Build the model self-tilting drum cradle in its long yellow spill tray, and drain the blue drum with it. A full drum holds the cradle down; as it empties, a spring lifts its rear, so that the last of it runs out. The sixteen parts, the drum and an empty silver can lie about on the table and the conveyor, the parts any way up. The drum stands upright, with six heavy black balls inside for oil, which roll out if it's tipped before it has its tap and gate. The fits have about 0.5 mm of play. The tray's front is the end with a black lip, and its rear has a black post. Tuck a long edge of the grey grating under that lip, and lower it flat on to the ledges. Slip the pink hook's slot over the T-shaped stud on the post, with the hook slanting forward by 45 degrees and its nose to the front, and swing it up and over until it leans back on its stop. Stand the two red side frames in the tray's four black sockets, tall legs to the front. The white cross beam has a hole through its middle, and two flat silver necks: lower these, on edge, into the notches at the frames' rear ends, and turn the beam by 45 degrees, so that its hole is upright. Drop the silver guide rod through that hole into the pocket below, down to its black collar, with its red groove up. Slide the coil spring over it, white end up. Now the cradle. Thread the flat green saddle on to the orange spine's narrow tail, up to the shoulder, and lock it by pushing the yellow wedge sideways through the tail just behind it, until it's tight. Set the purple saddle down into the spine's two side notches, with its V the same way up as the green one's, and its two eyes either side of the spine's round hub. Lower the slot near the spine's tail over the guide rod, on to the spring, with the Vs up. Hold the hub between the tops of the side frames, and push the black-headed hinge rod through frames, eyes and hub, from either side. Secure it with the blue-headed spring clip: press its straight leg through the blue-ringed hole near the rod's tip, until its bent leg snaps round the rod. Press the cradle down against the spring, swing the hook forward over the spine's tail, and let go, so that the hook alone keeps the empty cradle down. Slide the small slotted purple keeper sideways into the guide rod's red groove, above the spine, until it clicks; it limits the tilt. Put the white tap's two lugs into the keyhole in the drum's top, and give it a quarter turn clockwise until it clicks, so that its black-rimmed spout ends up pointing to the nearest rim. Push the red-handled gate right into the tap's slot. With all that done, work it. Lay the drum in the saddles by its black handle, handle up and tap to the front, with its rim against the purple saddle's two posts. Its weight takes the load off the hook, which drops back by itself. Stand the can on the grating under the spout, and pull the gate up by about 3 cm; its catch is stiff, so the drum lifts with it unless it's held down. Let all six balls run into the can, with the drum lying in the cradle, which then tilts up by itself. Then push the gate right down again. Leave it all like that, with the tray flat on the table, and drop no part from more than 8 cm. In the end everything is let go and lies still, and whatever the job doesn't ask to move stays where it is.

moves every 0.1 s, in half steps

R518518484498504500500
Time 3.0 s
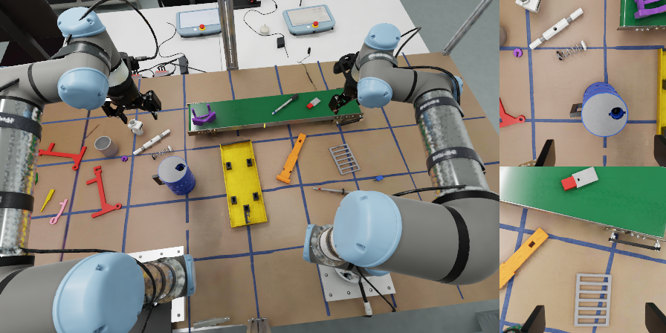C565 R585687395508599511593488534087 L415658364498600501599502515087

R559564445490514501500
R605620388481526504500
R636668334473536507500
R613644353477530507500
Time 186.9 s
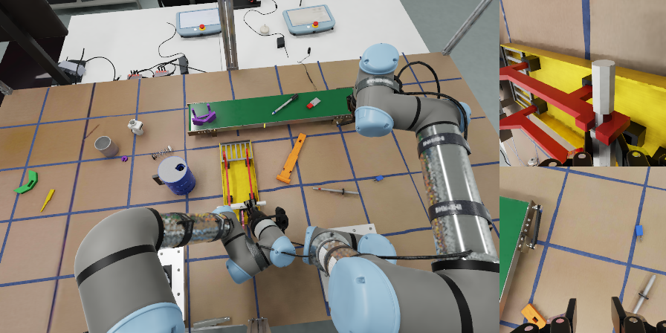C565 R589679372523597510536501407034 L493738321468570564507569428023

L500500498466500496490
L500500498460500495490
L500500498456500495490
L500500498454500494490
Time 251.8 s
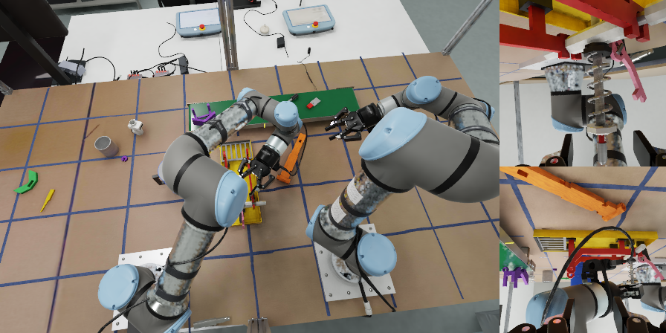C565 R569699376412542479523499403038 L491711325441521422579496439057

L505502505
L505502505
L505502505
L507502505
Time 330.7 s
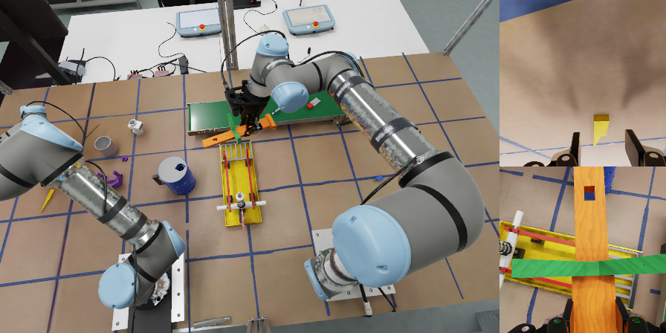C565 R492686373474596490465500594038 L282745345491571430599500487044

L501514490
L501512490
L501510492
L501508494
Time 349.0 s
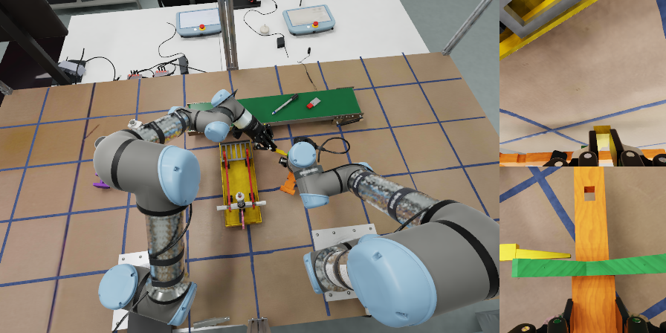C565 R543738358511596526591500458038 L524735381564571472540500592015

L502496496
L502496498
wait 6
L500502500
L502500498
hold
L504500499
L504500499
L504500497
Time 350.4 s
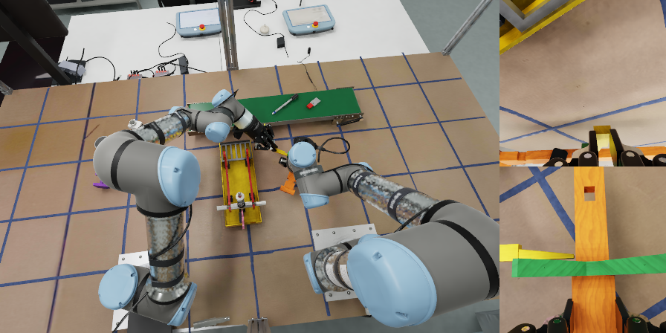C565 R543738358511596526591500458038 L524735380564571472540500592015

L506500499
L506500497
L506502497
L504502499
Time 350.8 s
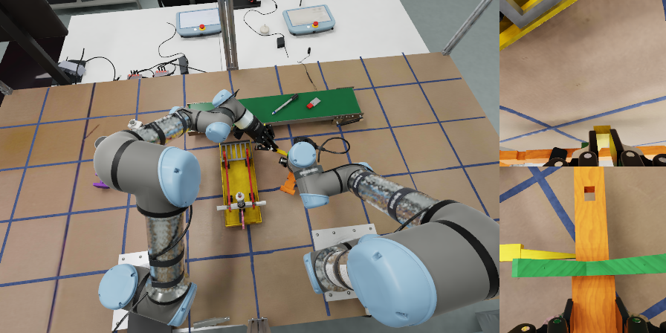C565 R543738358511596526591500458038 L525734380564571472540499592015

L504502499
L502502498
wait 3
L504502497498502500490
L509502495
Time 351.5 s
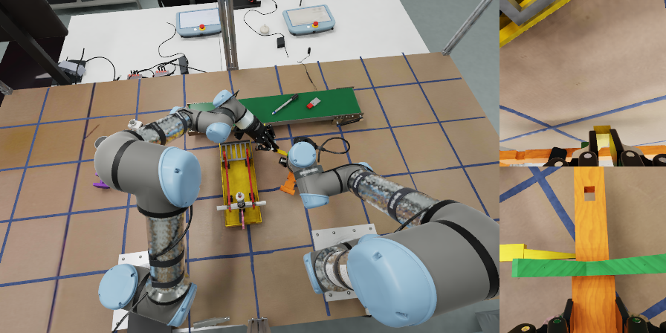C565 R543738358511596525591501458038 L526735380564571472540500592015

L511500493
L515500492498502498490
L515498492
L517498492
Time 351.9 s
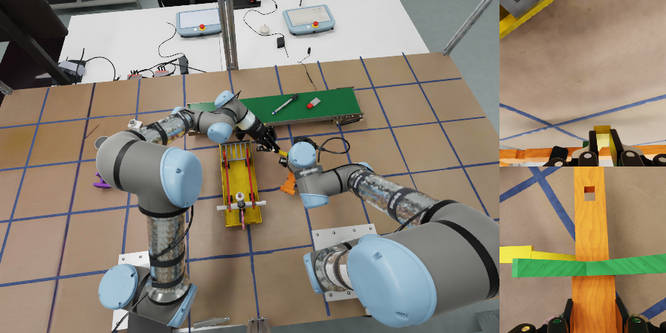C565 R543738358511596525591501458038 L527735378564571471541500591015

L517498492
L517498492
L517498492
L517498492
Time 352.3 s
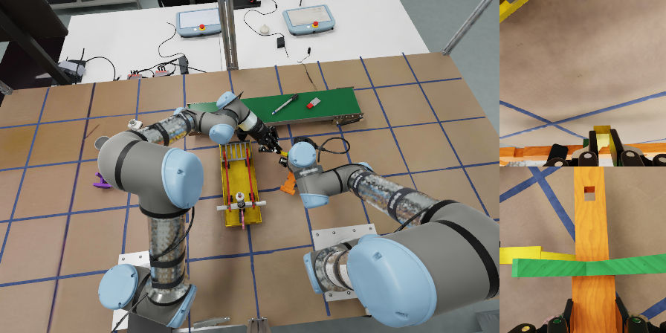C565 R543738358511596526591500458038 L529735377565570471541500591015

L513498494
L511500493
L511500495
L511500495
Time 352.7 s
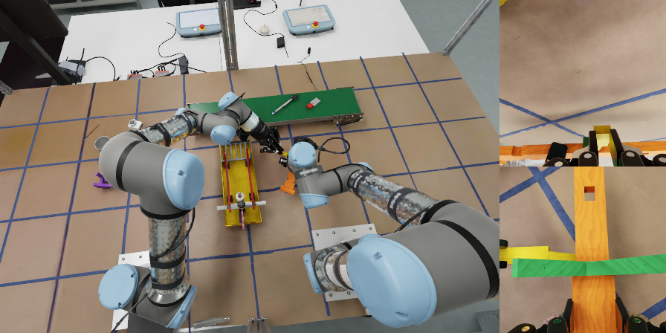C565 R543738358511596526591500458038 L531735377565570471541500591015

L511500495
L509500495
L509498495
L509498495
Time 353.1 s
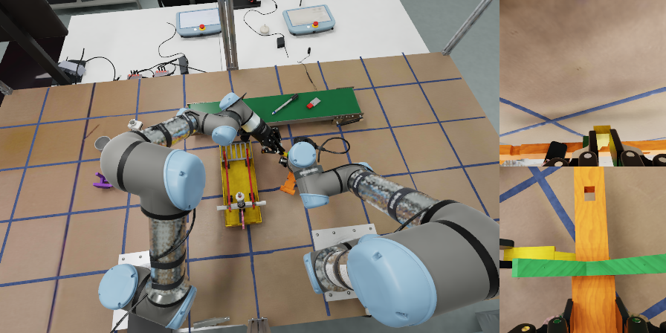C565 R543738358511596526591500458038 L532735376565570471541500591015

L506498497
L506500497
L506500497
L506500497
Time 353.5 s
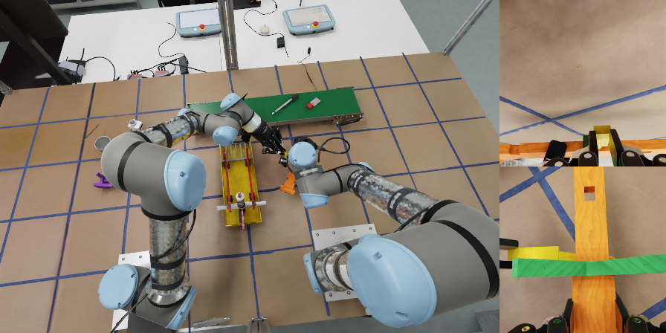C565 R543738358511596526591500458038 L533735376565570471541500591015

L506500497
L506500497
L506498497
L506498497
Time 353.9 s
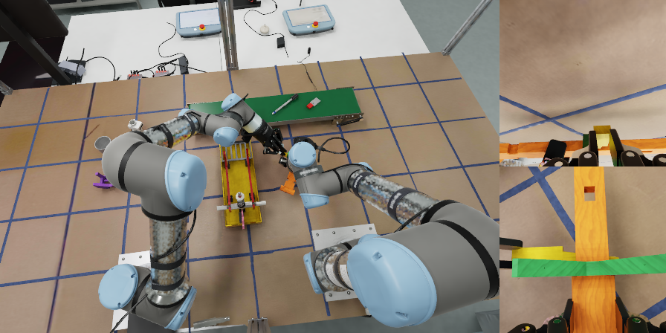C565 R543738358511596526591500458038 L534735375565570471541500591015

L506498497
L506500497
L504500499
L504500499
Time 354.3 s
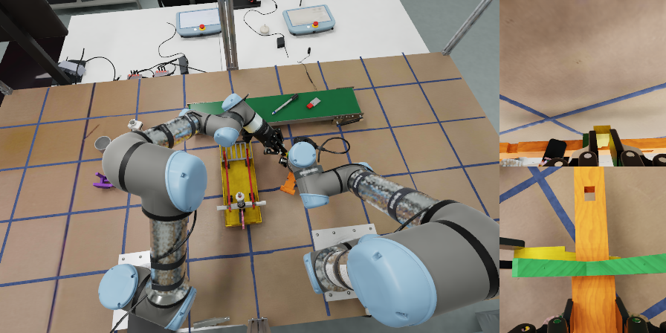C565 R544738358511596526591500458038 L534735375565570471541500591015

hold
hold
L502498498500500500528
L502498498500500500528
L502498498500500500528
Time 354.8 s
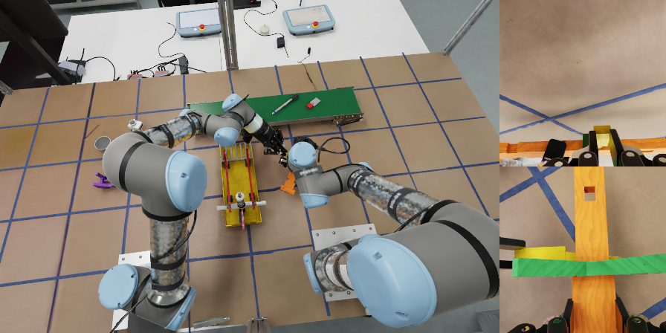C565 R544738358511596525591500458038 L534735375565570471541500591018

L502498498500500500528
L500498500500500500523
L498500502500500500506
L498500502
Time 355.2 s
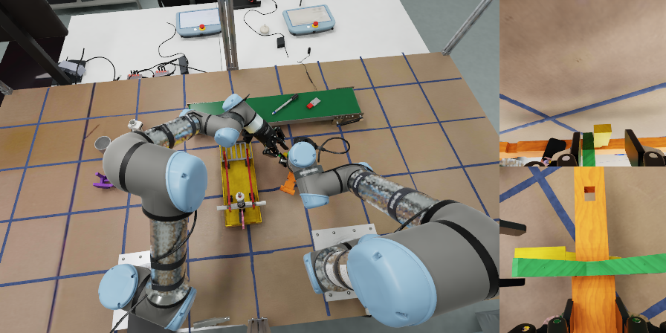C565 R543738358511596525591500458038 L535735375565570471541500591043

L498500502
L500500502
L500498502
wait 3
L492492503
L483484506
L476476511
L472470513
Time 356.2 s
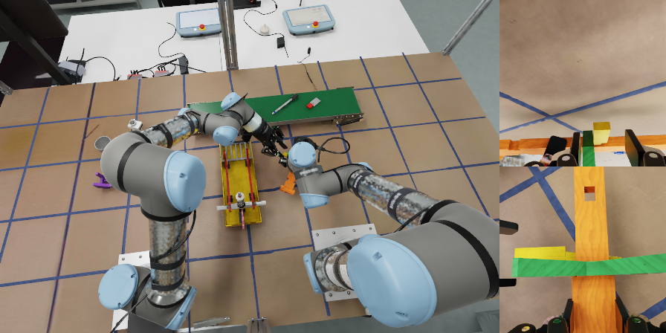C565 R543738358511596526591501458038 L533733376565570471541500591043

L470468514
L468466514
L474474511
L483482508
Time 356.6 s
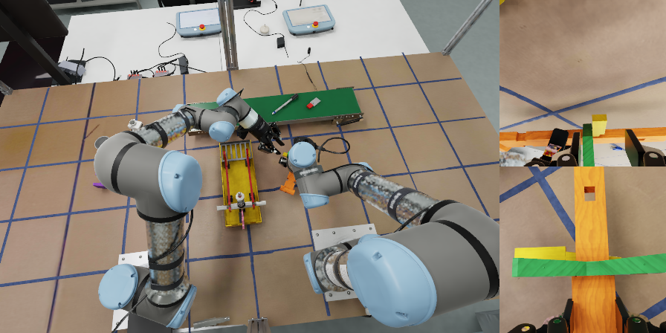C565 R543738358511596526591501458038 L529730377565570471541500591043

L489490505
L496494501
L498496500
hold
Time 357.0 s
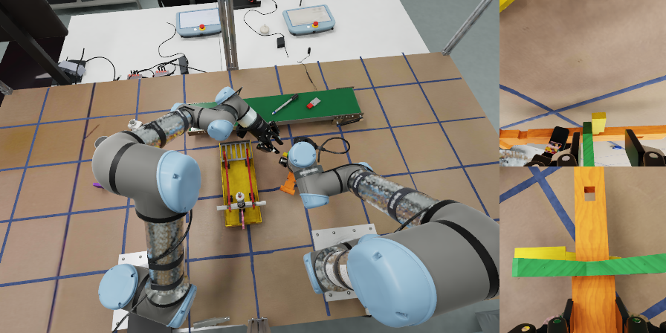C565 R543738358511596526591501458038 L529729378565570471541500591043

hold
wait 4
L489488507
L465454522
L431408540
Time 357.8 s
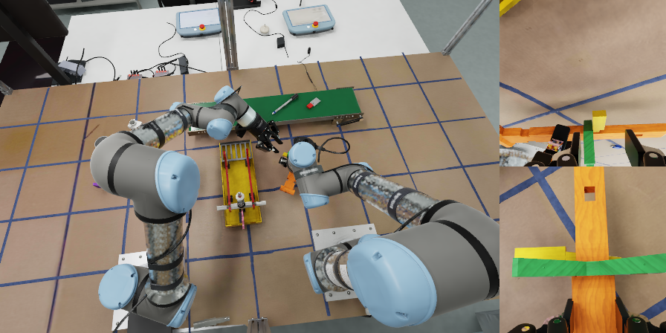C565 R543738358511596526591500458038 L528728378565570470541501591043

L403366554
L389346553
L398360542
L426398527
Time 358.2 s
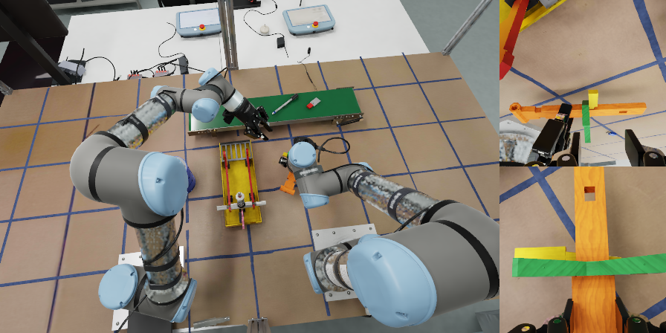C565 R543738358511596526591500458038 L517713384565570470541501591043

L454436516
L475466509
L487482504
L496490503
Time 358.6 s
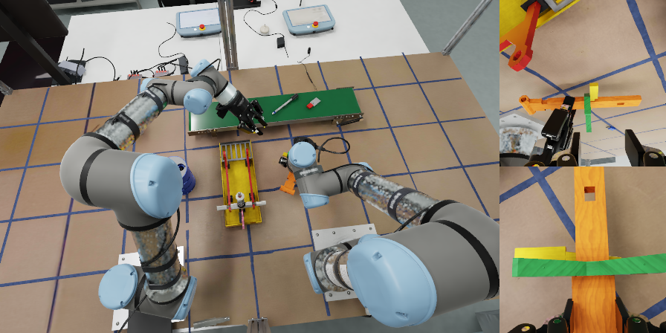C565 R543738358511596526591500458038 L511705385565570470541501591043

L498494504
hold
hold
hold
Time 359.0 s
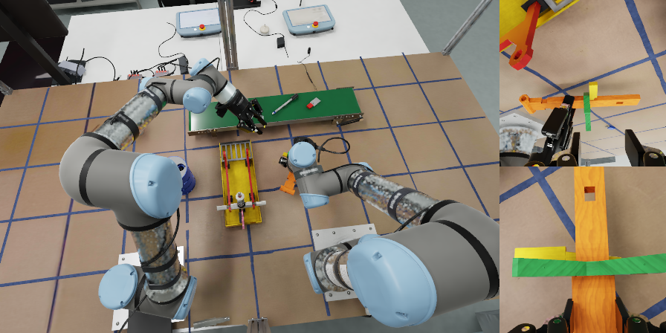C565 R543738358511596526591500458038 L511704386565570471541500591043

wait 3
L494506501
L475514509504502502500
L443524521507506507500
L403540532511510511500
L360554543514516516500
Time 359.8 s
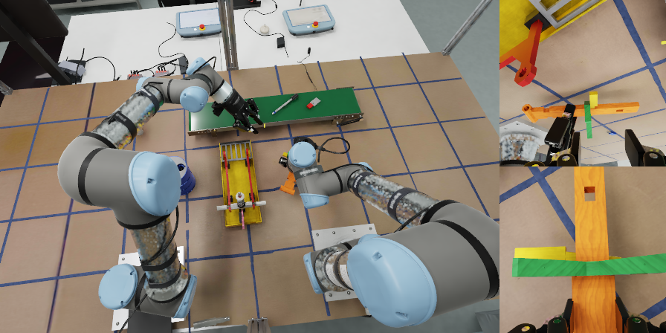C565 R543738358511596526591500458038 L505707388562573471543499590043

L318564552516522518500
L276572553517530522500
L238576548517536524500
L290560534512530520500
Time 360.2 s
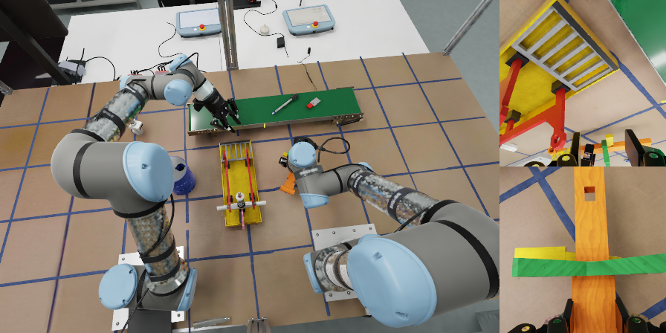C565 R543738358511596526591500458038 L480715395553580471553496585043

L265560525510534519500
L240558514508540519500
L290544506506532515500
L255544496502540516500
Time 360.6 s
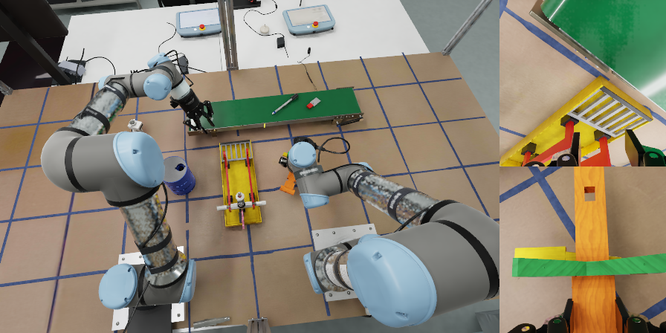C565 R543738358511596526591500458038 L455721397543584468563497577043

L226542480498546514500
L277532478499538512500
L246530464495544509500
L227526446489548507500
